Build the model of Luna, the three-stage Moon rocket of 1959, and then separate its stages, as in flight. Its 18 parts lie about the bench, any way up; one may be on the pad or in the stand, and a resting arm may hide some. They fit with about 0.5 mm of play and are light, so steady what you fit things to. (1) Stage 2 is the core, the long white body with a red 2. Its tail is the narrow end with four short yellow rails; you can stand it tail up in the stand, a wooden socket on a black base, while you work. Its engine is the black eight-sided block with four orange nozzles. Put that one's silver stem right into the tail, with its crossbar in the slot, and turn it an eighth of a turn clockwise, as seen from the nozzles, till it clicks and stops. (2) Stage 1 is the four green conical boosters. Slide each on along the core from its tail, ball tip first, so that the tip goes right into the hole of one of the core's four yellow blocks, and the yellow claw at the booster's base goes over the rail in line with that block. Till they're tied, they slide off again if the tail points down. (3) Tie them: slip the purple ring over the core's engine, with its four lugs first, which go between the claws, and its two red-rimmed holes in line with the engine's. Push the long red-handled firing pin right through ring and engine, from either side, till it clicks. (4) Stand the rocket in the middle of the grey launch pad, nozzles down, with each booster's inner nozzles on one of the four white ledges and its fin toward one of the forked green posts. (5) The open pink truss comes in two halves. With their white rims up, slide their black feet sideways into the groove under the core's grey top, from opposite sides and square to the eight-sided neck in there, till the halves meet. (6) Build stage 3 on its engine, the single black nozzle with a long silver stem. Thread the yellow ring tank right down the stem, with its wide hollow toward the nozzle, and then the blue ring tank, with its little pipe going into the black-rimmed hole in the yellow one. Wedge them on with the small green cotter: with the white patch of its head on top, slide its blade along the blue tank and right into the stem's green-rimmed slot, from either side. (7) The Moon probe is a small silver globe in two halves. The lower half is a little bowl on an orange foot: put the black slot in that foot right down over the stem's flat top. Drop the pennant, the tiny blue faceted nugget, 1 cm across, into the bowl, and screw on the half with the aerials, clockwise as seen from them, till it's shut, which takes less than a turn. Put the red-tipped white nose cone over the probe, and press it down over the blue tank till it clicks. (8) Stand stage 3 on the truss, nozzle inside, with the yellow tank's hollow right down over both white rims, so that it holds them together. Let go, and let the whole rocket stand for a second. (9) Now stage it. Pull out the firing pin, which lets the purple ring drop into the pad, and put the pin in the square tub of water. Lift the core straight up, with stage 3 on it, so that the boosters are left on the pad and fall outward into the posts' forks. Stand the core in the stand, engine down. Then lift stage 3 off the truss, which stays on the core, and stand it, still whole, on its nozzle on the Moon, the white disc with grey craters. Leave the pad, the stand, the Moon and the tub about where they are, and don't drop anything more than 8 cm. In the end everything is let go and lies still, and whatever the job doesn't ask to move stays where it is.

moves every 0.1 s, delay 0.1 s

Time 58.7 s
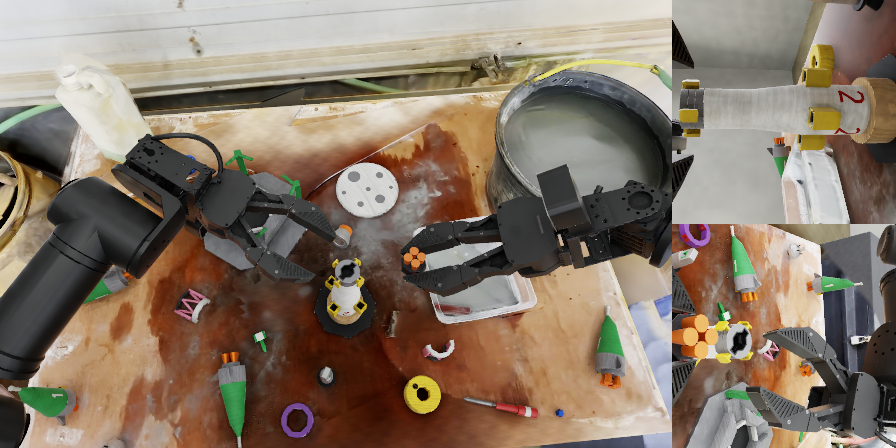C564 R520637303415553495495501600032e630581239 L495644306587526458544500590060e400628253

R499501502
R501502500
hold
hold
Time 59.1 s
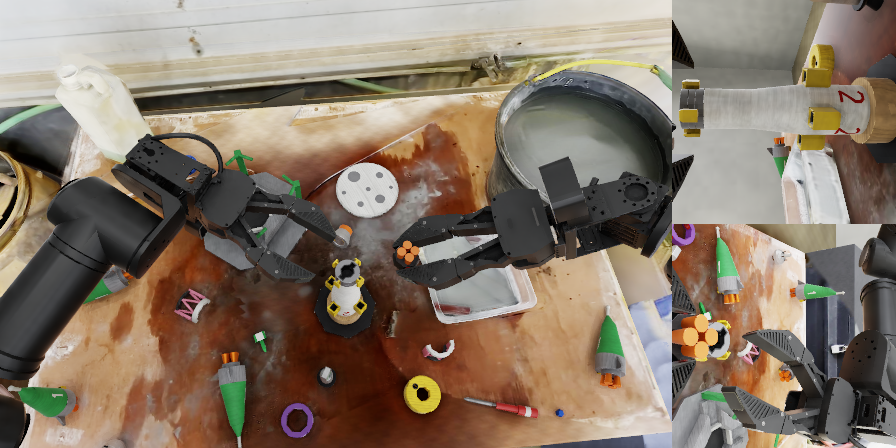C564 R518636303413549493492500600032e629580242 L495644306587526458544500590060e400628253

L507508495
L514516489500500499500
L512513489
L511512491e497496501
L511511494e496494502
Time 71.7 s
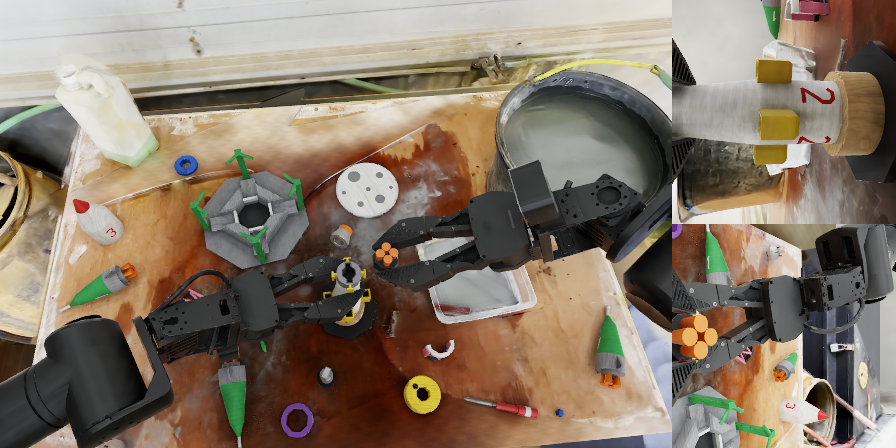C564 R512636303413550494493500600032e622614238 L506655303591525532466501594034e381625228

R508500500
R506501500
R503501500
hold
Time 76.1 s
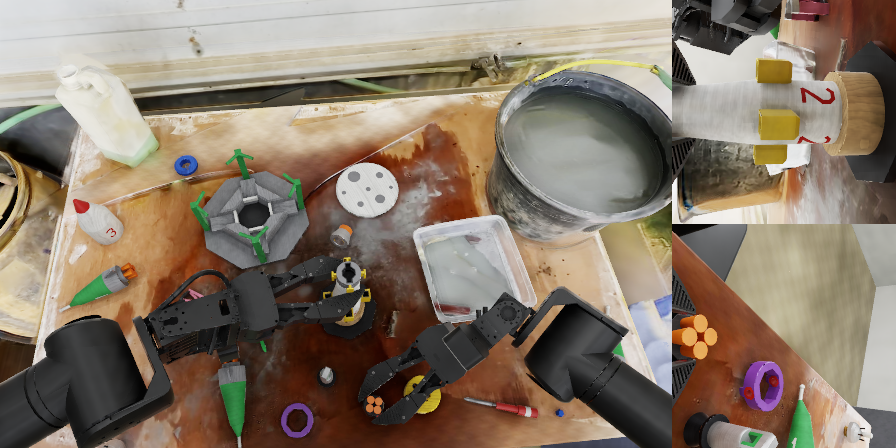C564 R510688262428550451444500583037e611632228 L506655303591525532466501594034e381625228

R501501500500500500507
hold
hold
hold
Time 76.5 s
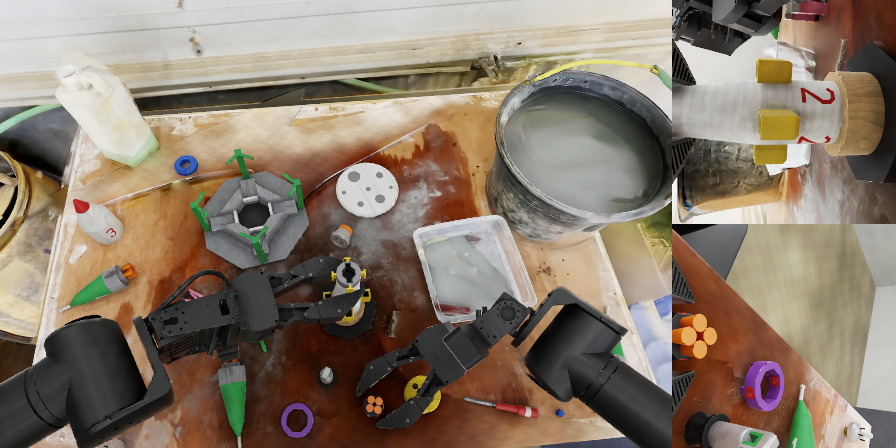C564 R510688262428550452444500583048e612632228 L506655303591525532466501594034e381625228

hold
R505492503
R510484506
R513479509
R513479509
R512479509
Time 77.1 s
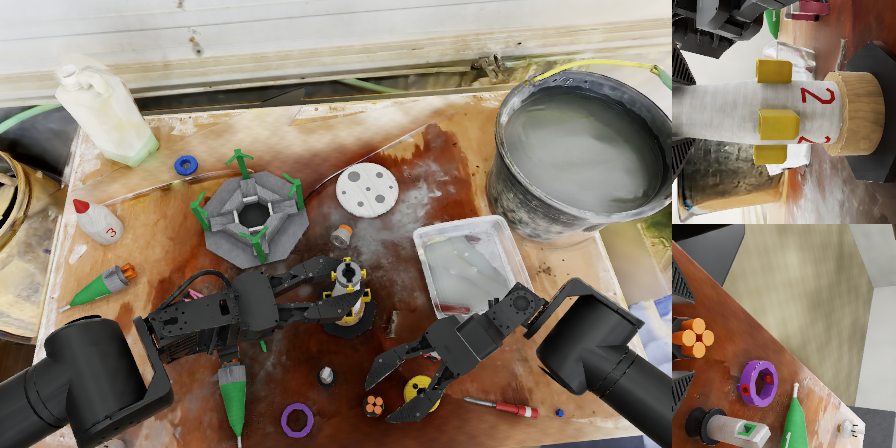C564 R514683264428549451444501583048e614629229 L506655303591525532466501594034e381625228

R512479509
R507487506
R502495502
R500498500
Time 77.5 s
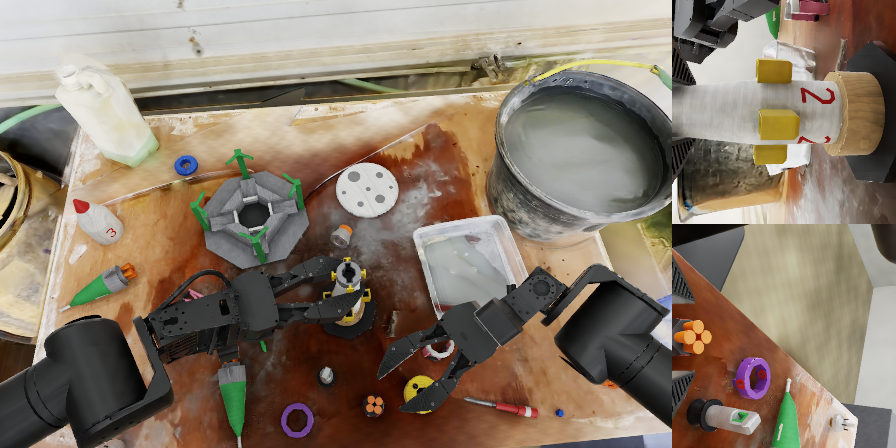C564 R518677267428550451444500583048e617625230 L506655303591525532466501594034e381625228

R500498500
R500498500
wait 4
R495496498504500494511
R491494495508500487511
R489490492510499485508
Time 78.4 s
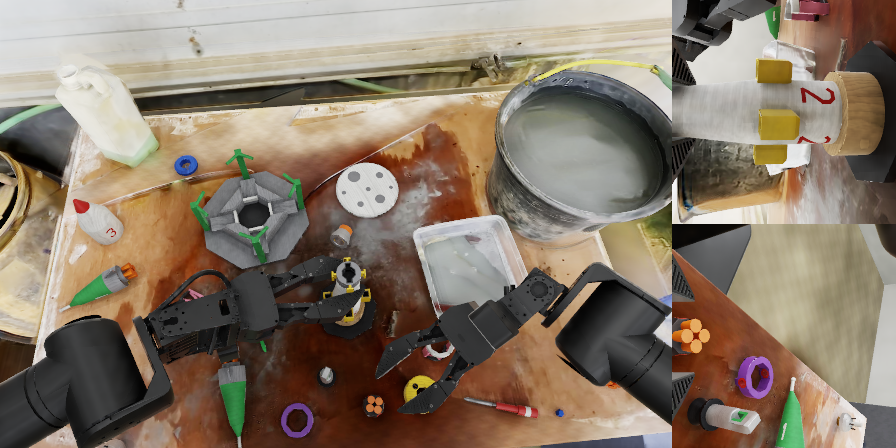C564 R517676266431556454445501583053e618623231 L506655303591525532466501594034e381625228

R489489492510498485500
R493492495506498492500
R496495498503499499500
hold
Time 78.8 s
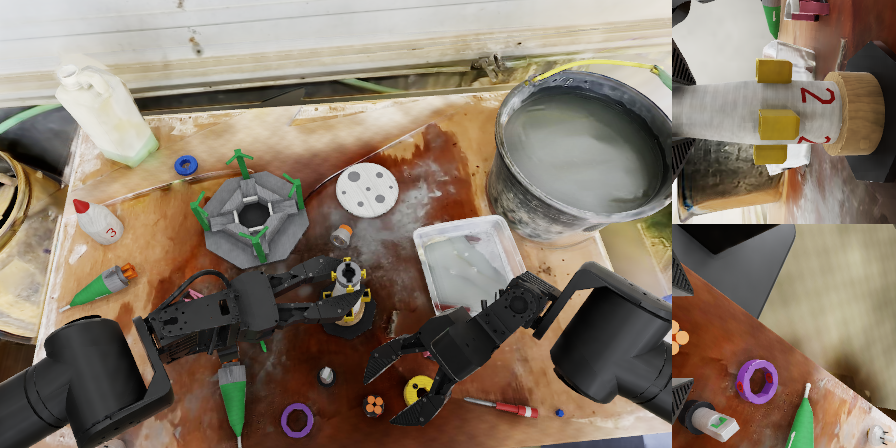C564 R513673264441570460444500583058e620619233 L506655303591525532466501594034e381625228

hold
hold
hold
R497510499
R494517497
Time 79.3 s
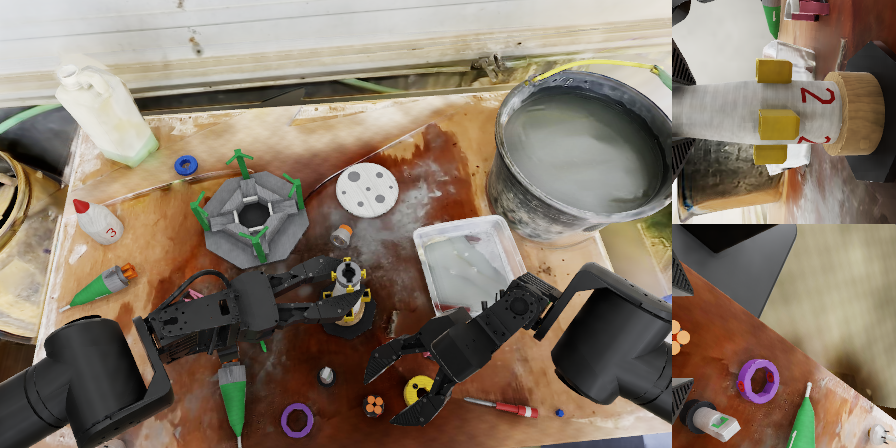C564 R513674264442571461444500583058e620619233 L506655303591525532466501594034e381625228

R493518494
R495510496
R496508497
R496509498
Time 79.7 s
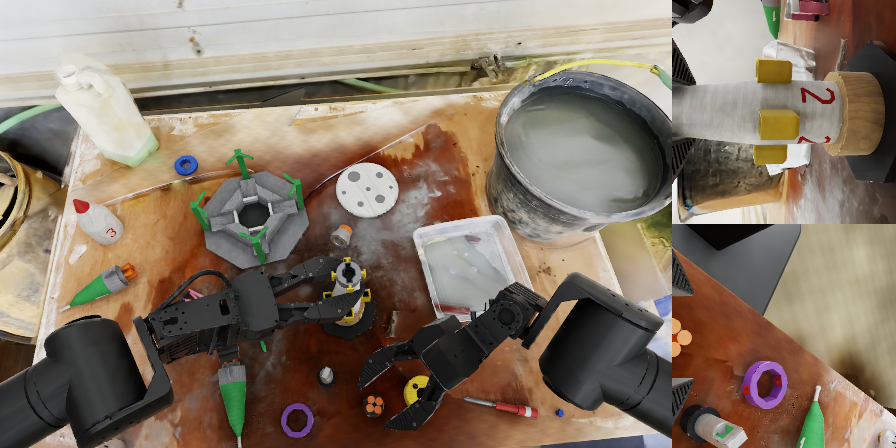C564 R512679262442571461444500583058e619622232 L506655303591525532466501594034e381625228

R495509497
R496507497
R496507498
R496507498
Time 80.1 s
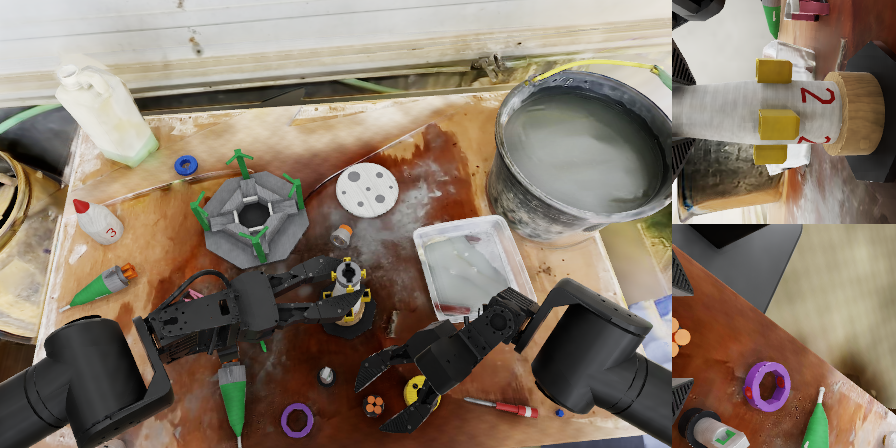C564 R510682262442571461444500583058e618624232 L506655303591525532466501594034e381625228

R497505498
R498503499
R498504499
R498503499500500500460
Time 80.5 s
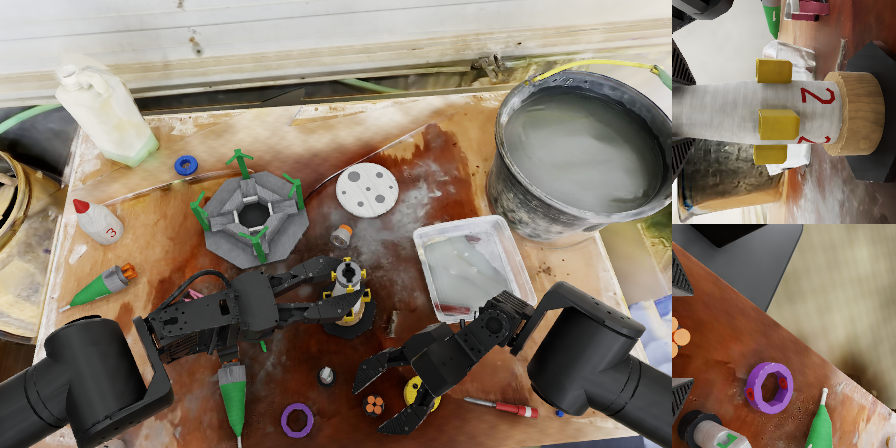C564 R510684261442571461444500583058e617625232 L506655303591525532466501594034e381625228

R499501499499500500460
R499500500499500500460
R499500500500500500470
R499500500500500500470
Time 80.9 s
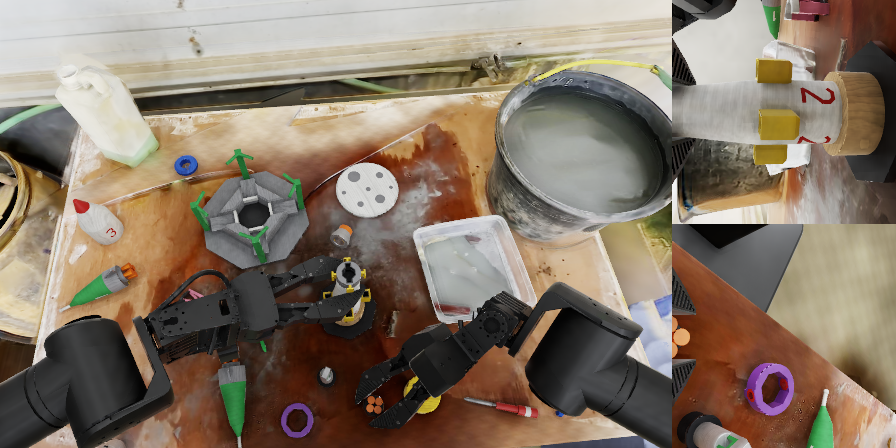C564 R509684261442571460444500583032e617625232 L506655303591525532466501594034e381625228

R499500500500500500470
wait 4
R500487500
R500475500
R502461506500498497490
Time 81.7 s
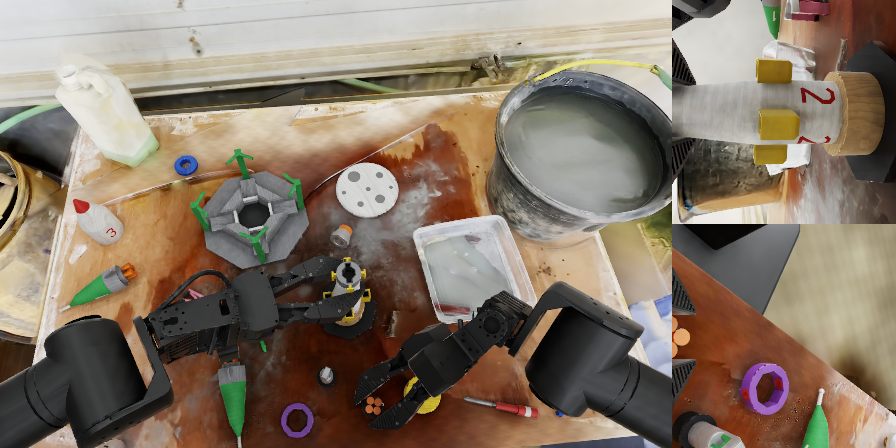C564 R509681260442571460444501583032e616625233 L506655303591525532466501594034e381625228

R503453511499496494490
R502446518500495493490
R501443520501494492490
R501443522501494491490
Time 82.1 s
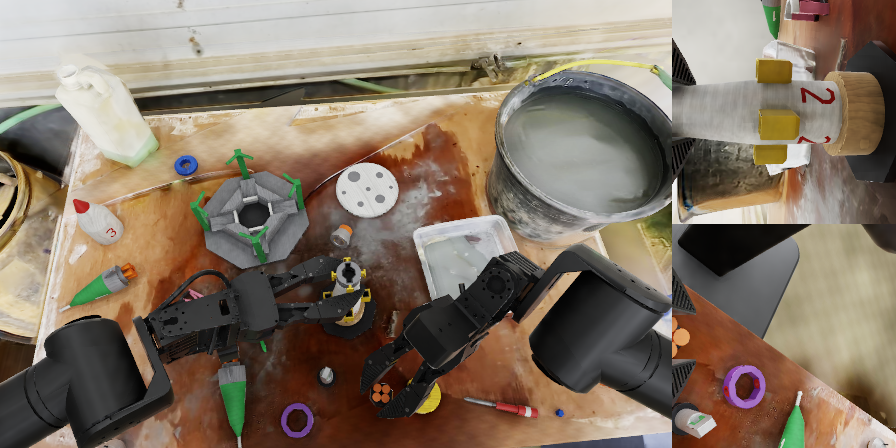C564 R511663264452575454440510579032e614622244 L506655303591525532466501594034e381625228

R500443523501494491490e482474558
R501444525501494492490e484463557
R504446529502495491490
R504448531502497492490
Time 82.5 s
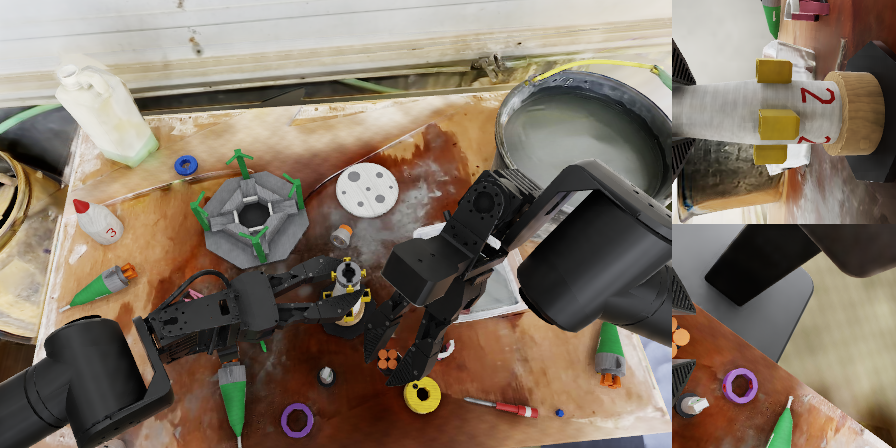C564 R512641272467580450435519574032e606612264 L506655303591525532466501594034e381625228

R503449532502499493490
R506453538504504494490
R507456541505507496490e500445512
R506470537505512501490
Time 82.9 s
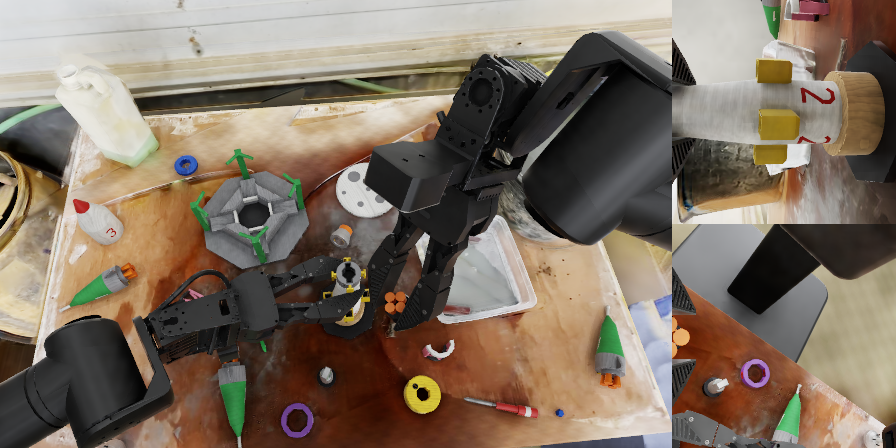C564 R513622284474583452437523574032e603593276 L506655303591525532466501594034e381625228

R505483535506517505490
R505497525504518507490
R504505519503517508490e522500479
R503513513503516509490e524504475
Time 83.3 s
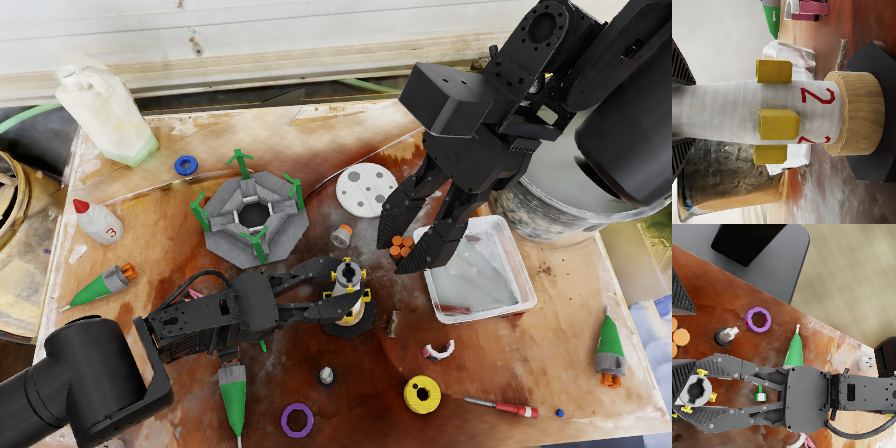C564 R514617297458584465455514588032e607586273 L506655303591525532466501594034e381625228

R504516512503516509490
R503520507502515508490
R503521505501514507490
R503517502501510506490
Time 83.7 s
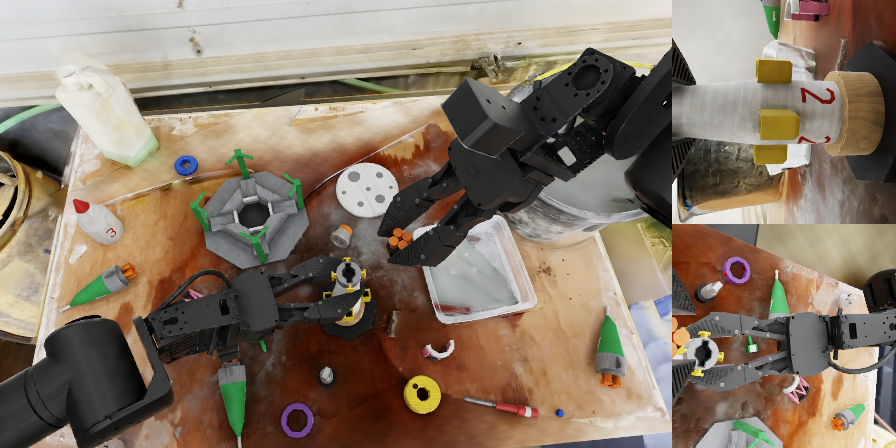C564 R514623302441578481475505597032e616589264 L506655303591525532466501594034e381625228

R502514500501507504490
R501512499500506503490
R501510499500505503490
R501508500500504503490
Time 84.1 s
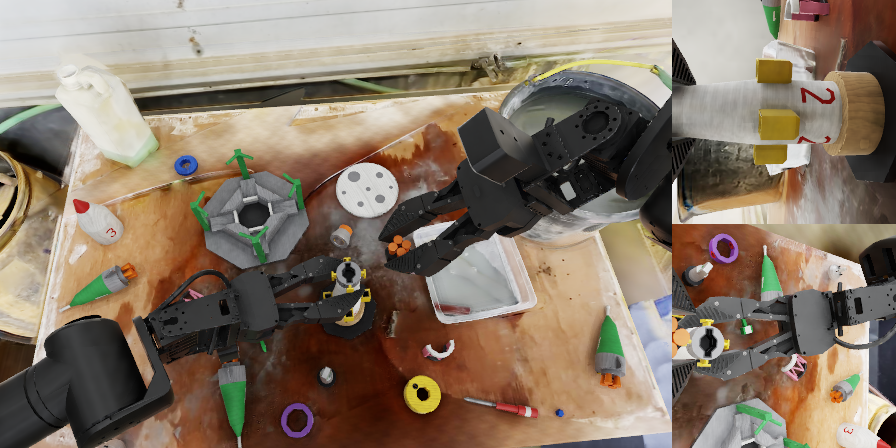C564 R514628303435575488485503599032e620592257 L506655303591525532466501594034e381625228

R501508500500503502490
R501508500500504502490
R501507500500504502490
R501506500500503502490
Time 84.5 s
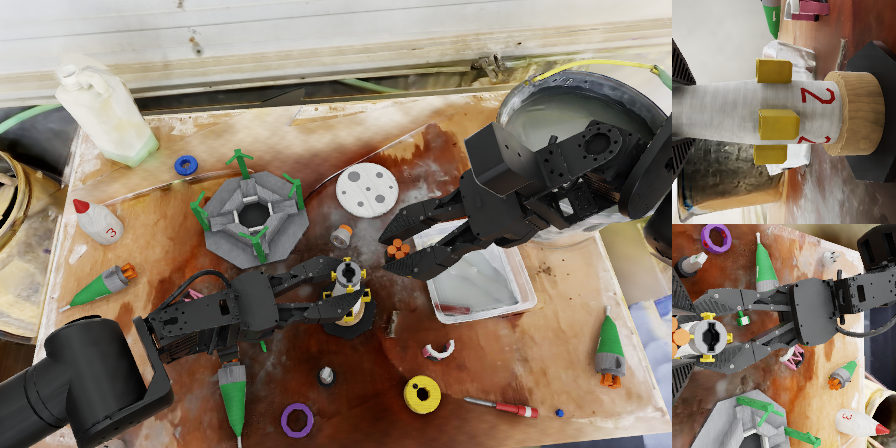C564 R514632304432572492490502600032e623592253 L506655303591525532466501594034e381625228

R501503500
hold
hold
hold
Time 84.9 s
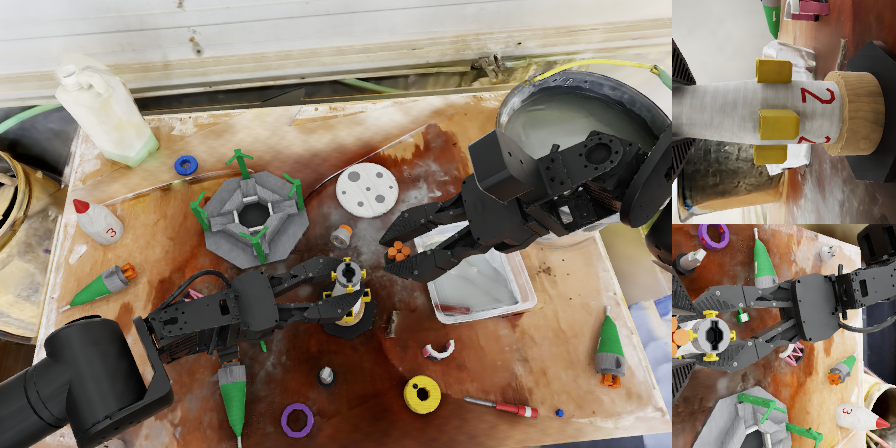C564 R514633304430572493492502600032e623592252 L506655303591525532466501594034e381625228

R490501499
R479502498
R474502496501499501490
R479501497
R484502498
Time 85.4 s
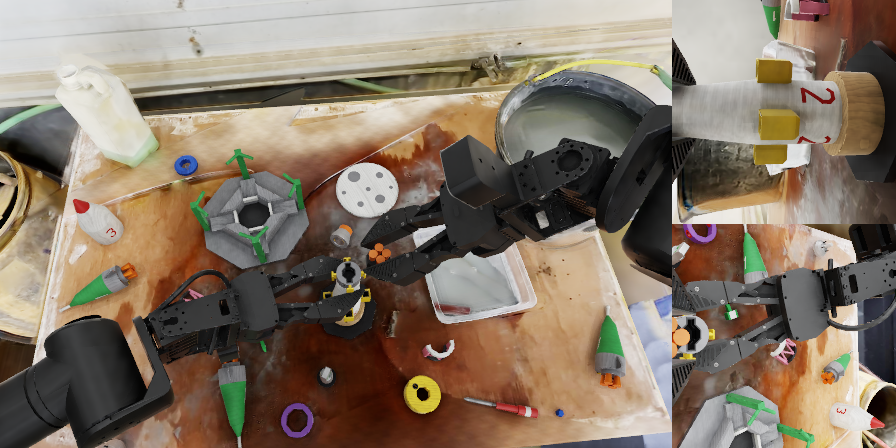C564 R508634303430571494493501600032e620595256 L506655303591525532466501594034e381625228

R490500499
R491500499
R491500499
R491501498
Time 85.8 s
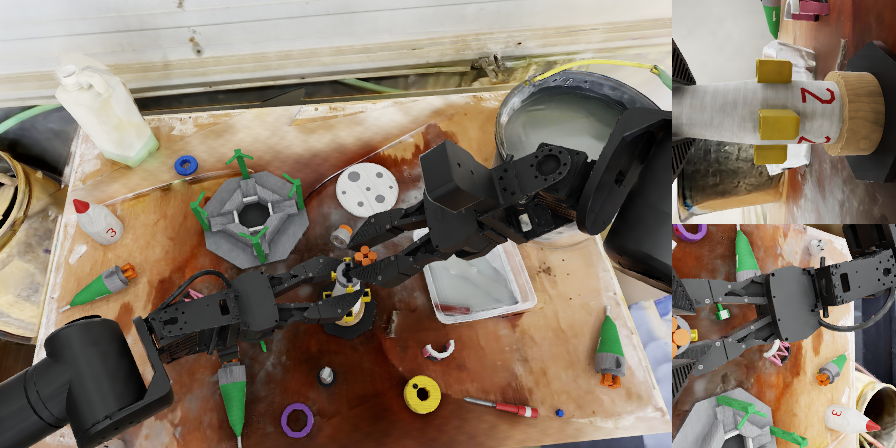C564 R503634303430571494493501600032e618597259 L506655303591525532466501594034e381625228

R492500499
R492500499
R491500499
R493501500
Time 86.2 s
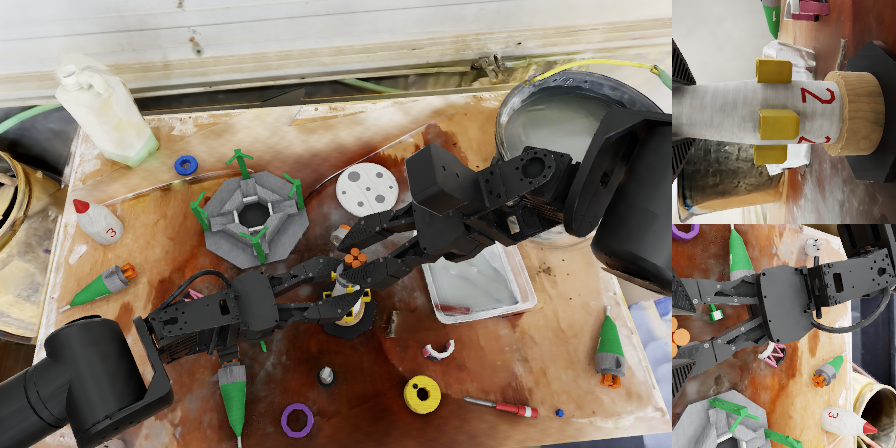C564 R500635302430571494493501600032e616598262 L506655303591525532466501594034e381625228

R496500500
hold
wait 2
R500499501501501501490
R500500501
